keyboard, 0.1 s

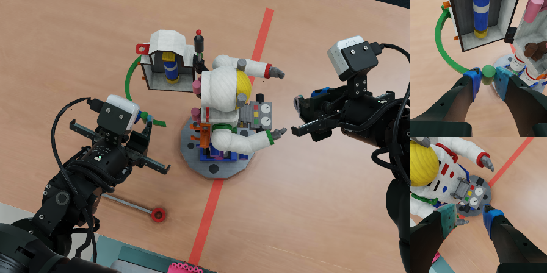R 152 605 255, -45 72 53, 88 25 41, 25. L -101 683 256, 38 51 77, 90 0 -44, 12. Camera 912, 0 95 31, 100 0 0

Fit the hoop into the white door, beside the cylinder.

L> a2 w2 e2 x12
